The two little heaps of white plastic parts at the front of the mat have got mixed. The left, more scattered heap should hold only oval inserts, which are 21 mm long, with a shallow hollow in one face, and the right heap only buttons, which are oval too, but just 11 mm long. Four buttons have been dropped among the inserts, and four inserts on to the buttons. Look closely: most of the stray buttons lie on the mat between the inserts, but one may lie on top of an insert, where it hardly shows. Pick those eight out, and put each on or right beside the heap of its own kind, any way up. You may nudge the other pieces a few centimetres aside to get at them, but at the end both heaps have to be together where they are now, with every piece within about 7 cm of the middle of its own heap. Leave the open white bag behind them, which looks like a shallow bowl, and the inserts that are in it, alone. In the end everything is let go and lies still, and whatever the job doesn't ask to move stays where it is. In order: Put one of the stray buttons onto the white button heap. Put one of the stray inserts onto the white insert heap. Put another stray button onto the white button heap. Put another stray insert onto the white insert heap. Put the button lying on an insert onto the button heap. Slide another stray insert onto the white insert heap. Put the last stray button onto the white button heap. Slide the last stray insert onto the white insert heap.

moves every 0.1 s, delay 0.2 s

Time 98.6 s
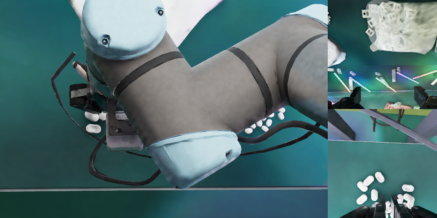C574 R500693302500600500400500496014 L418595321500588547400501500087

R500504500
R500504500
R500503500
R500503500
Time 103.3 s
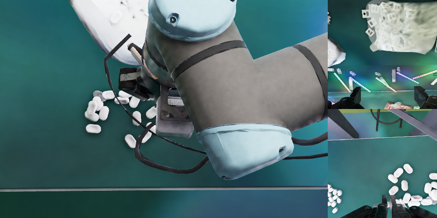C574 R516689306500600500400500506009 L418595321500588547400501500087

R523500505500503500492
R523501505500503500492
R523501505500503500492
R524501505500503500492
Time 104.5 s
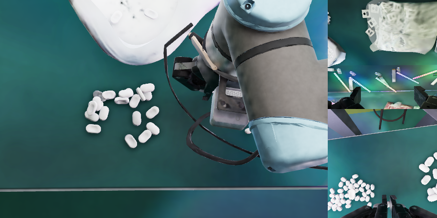C574 R533689308500600501401500515009 L418595321500588547400501500087

R524500505500503500492
R523500505499503500492
R522500505499503500492
R520500504499503500492
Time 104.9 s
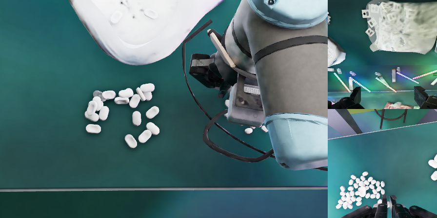C574 R538689309500600501401500517009 L418595321500588547400501500087

R518501504
R516501503500503500492
R515501503
R511500502
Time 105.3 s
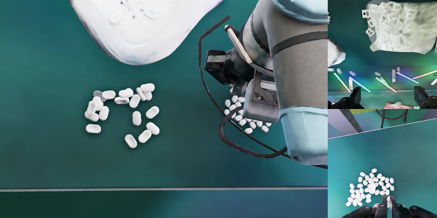C574 R543689310500600500402500519009 L418595321500588547400501500087

R510502502
R508503502
R508504502500501500492
R507505502
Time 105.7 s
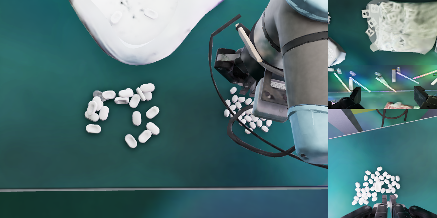C574 R546689311500600500402500521009 L418595321500588547400501500087

R507505501
R506505501
R506505501499501500492
R505505501
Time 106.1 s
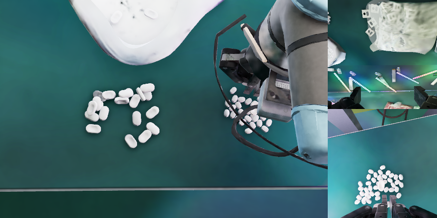C574 R548690311500600501402500522009 L418595321500588547400501500087

R504505501
R502505500
R502505500500501500492
R501505500
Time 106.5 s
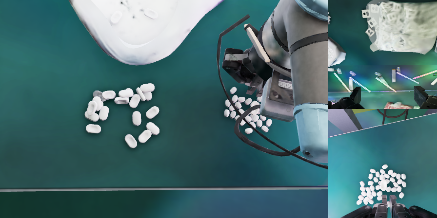C574 R549691311500600500403500522009 L418595321500588547400501500087

R501505500
R501505500
R501505500
R502505500
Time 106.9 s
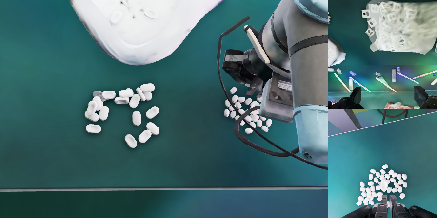C574 R549692311500600500403500523008 L418595321500588547400501500087

R502505500500501500492
R502505500
R501504500
R501504500
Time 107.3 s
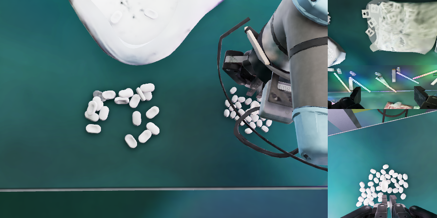C574 R549693311500600501403500523008 L418595321500588547400501500087

R501503500
R501503500499501500514
R501502500499501500506
R500502500499501500506
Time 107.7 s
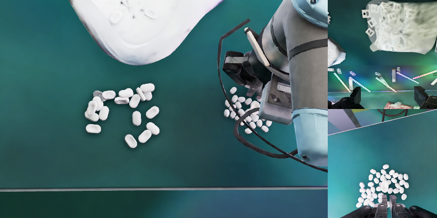C574 R550693311500600501403500524008 L418595321500588547400501500087

R500501500499500500506
hold
hold
hold
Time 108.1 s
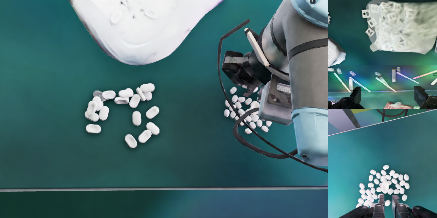C574 R550694311500600500403500524015 L418595321500588547400501500087

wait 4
R500497500
R500494500
R500493499501492500525
R500493498501484500525
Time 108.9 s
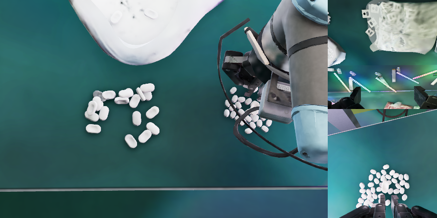C574 R550694311500600499403500524014 L418595321500588547400501500087

R499494497501476500525
R499495496500470500525
R499497494500468500514
R499498494500467500500
